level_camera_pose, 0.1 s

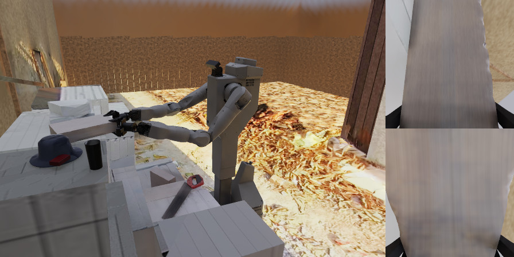R -595 544 1638, -77 1 -64, -1 -100 0, 73. L -529 546 1540, -99 -1 13, 1 -100 0, 73. Base. Camera 1193, 0 34 94, 100 0 0
R351636660423501436499400500073 L368637635401499513501400500073 B500500500

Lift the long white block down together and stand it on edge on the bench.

R351634659423501436499400499032 L368634635401500513499400499033
